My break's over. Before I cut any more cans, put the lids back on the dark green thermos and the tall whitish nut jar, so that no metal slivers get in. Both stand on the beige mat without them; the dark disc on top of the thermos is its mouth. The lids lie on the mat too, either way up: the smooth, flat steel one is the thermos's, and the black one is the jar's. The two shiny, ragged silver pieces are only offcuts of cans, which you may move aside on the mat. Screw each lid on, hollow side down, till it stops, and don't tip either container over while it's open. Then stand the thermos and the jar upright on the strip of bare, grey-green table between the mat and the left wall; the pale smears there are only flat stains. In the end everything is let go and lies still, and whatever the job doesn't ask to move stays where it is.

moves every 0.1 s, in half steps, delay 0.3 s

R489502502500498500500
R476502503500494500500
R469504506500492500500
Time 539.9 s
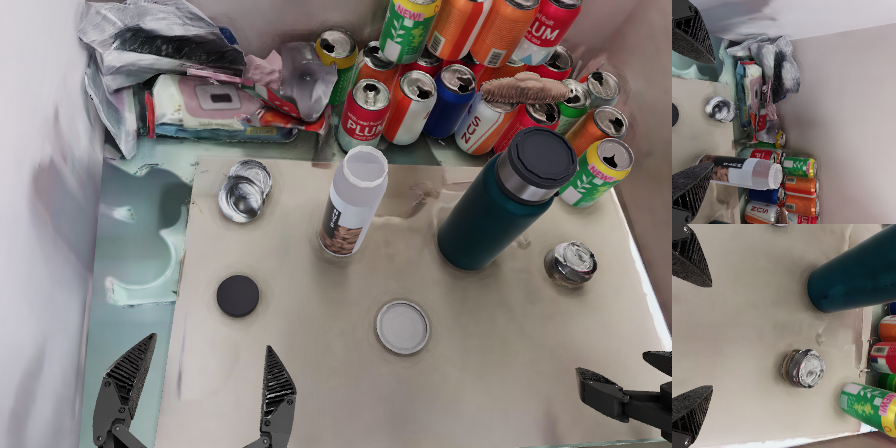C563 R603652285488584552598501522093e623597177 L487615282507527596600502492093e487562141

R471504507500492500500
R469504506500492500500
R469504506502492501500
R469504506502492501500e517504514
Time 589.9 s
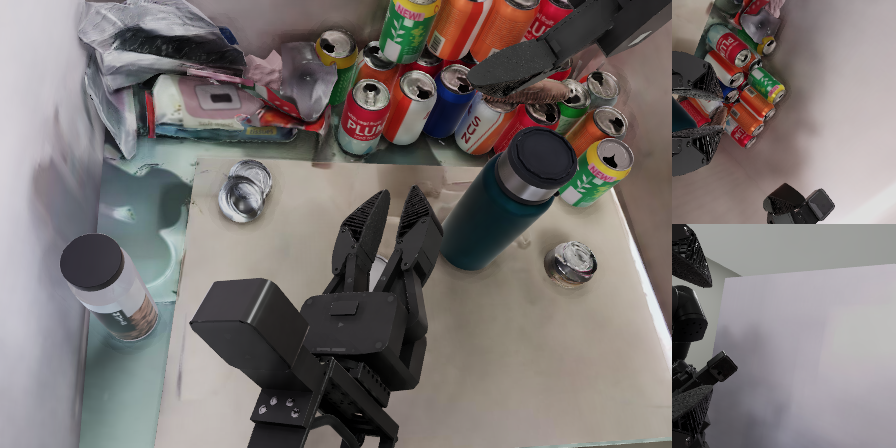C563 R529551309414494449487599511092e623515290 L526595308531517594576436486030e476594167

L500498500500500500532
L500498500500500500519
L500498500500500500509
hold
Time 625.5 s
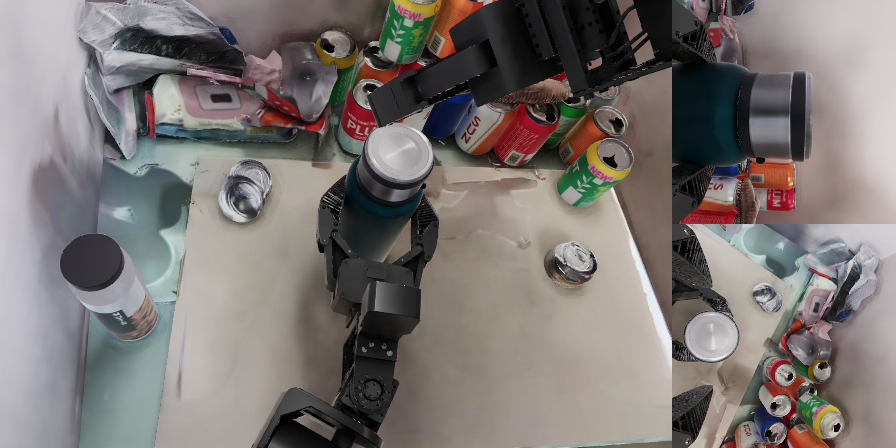C563 R530587329479590538588500548092e624512289 L531632334512500599599500488080e485609196

hold
L497490501e501500496
L497466501e497498491
L497454501e495496487
L495454504e496498495
L493458507507496497490
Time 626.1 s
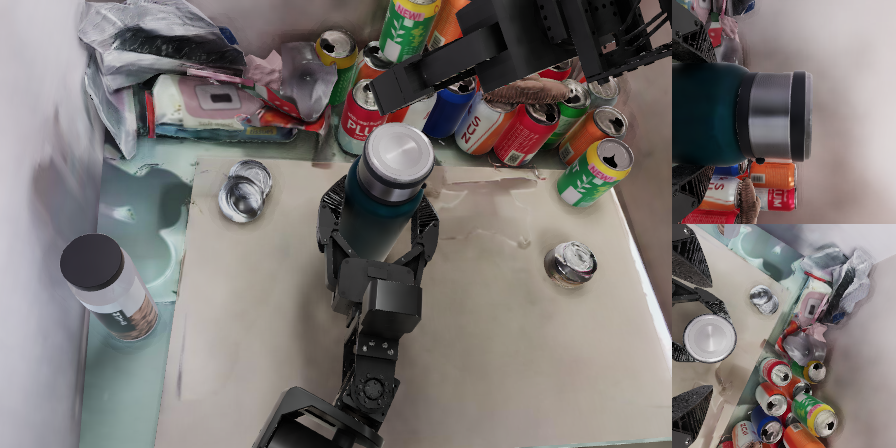C563 R530586329478590538588501548092e624511288 L531632333512501599599500488080e485609195

L490470508507496497490
L492470509507498497490
L492470509508498498490
L489470509507498500490
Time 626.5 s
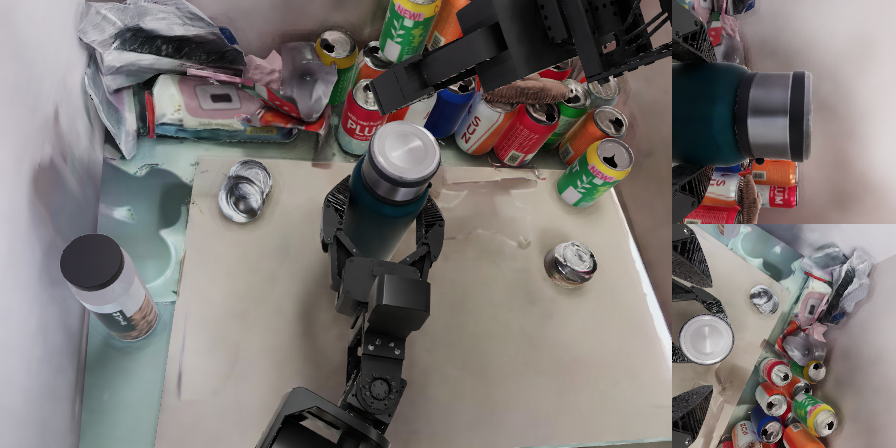C563 R530586329478590538588501548092e624511288 L532630332512504599599500488080e485609194

L489470509508496498490
L490470510507496497490
L490470510507496497490
L490470510507498497490
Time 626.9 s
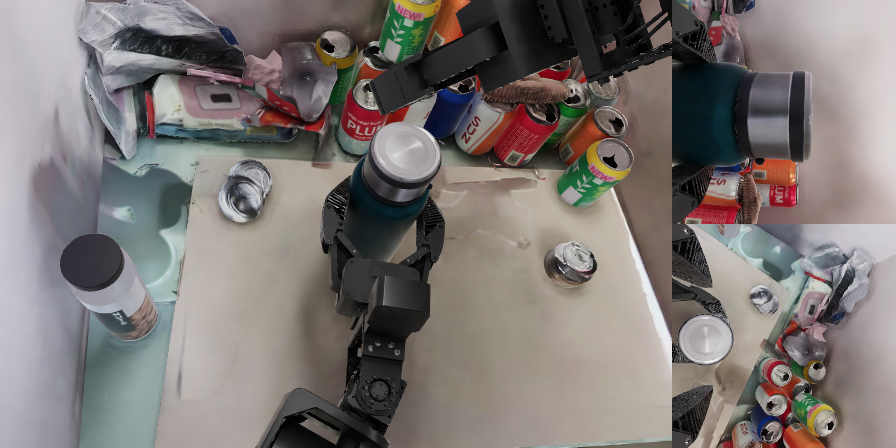C563 R530586329478590538588501548092e625511288 L532630332513504599599500487080e485609194

L490466510508498498490
L490466510508498498490
L489466509508496498490
L489466509508496498490
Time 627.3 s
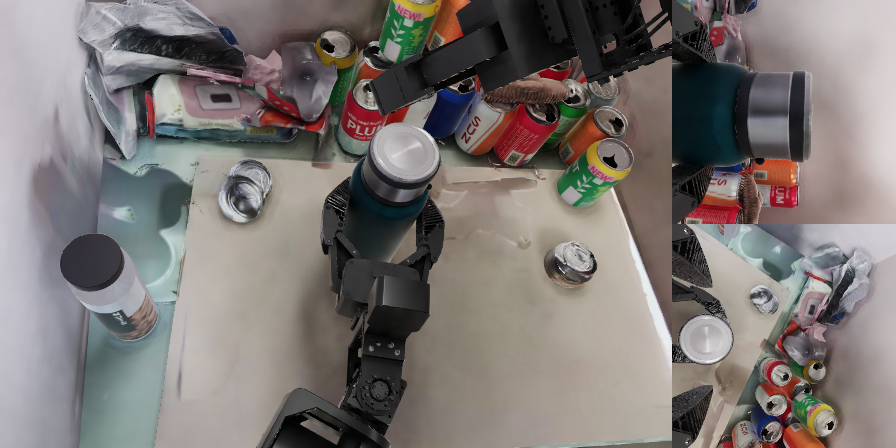C563 R530586329478590538588501548092e625511288 L532631332513504599599500487080e485609194

L485466511508494498490e499500504
L472466512508488498490e502502504
L452466513508478498490e505502506
L433468512508468498490e507502507
L419470508507460500490e510504510
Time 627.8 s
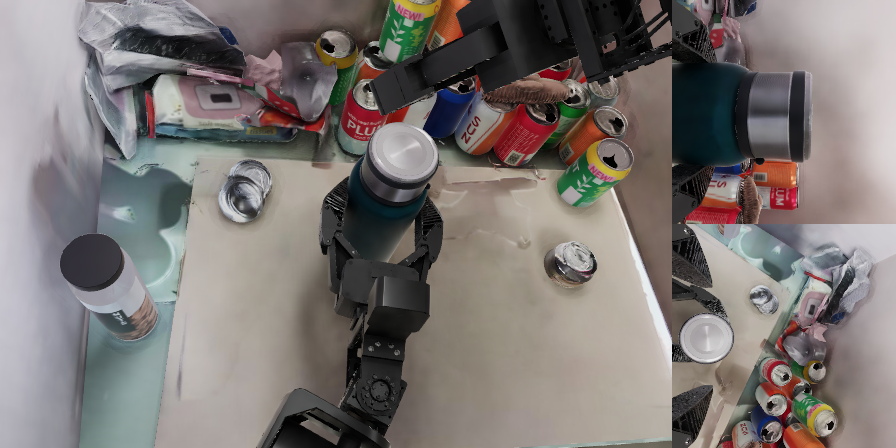C563 R530586329478590538588501548092e625511288 L531631332511504599599500489080e485609194

L412470500507454500490e512504511
L406470489508450498490e512504511
L405472476508448498490e514504512
L405472466506446499490e514504512
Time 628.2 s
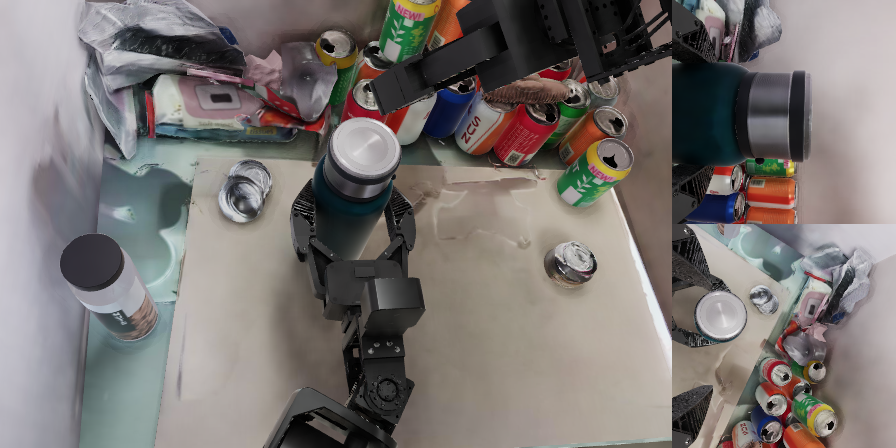C563 R530586329478590538588501548092e625511288 L517630332487503599599502513080e487609194

L411472456506446499490e514504512
L420470450508450498490e514504512
L433474446508454498490e512502511
L443476446507458500490e510502510
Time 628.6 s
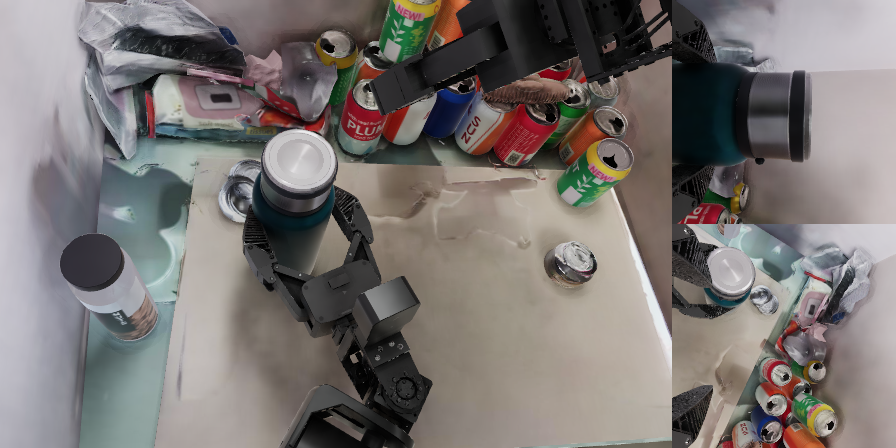C563 R530586329478590538588501548092e625511288 L499630325452503587587502548080e489609195

L457476453507464500490e509502511
L468478466507474500490e506502509
L479480481507484500490e504502505
L487482494506492499490e502500504
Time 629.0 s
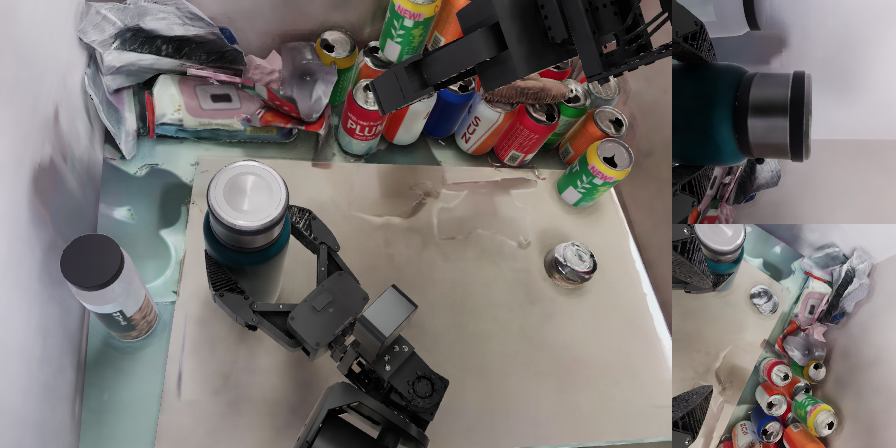C563 R530586329478590538588501548092e625511288 L486629313427502568568502573080e491610196

L492482502506496499490
L493480503507496497490
L493480503508496498490
L492480504507496500490
